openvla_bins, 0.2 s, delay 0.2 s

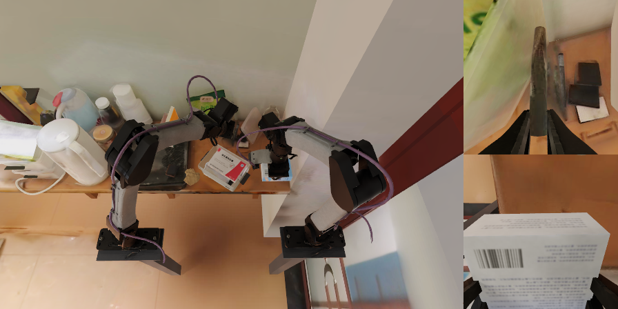R 155 52 928, 0 51 86, -2 -86 51, 69. L -31 -109 994, 15 -13 98, 96 24 -11, 12. Camera 922, 1 -50 -87

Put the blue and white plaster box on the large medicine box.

128 128 128 128 128 128 77 128 128 128 128 128 128 0
